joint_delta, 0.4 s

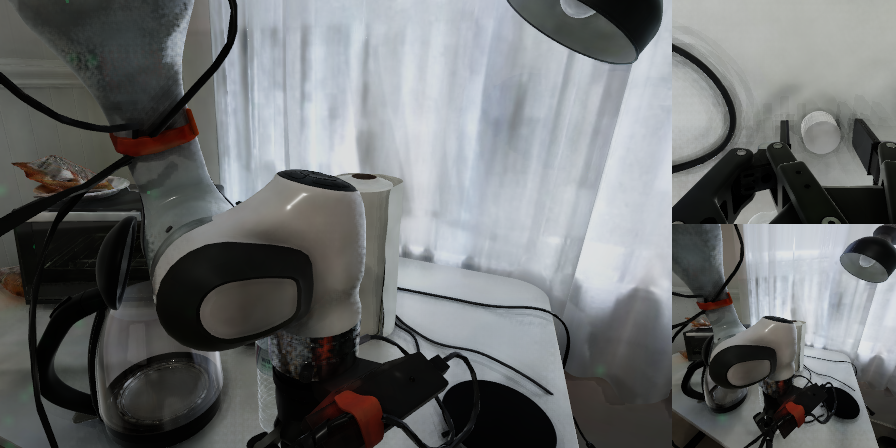R joints -3 15 -21 -153 20 165 -102, 360 -191 22, -1 0 -100, -86 51 0, 48. Camera 56 -310 440, 90 29 -33, 32 -95 4

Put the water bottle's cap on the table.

R479518517515525505471501
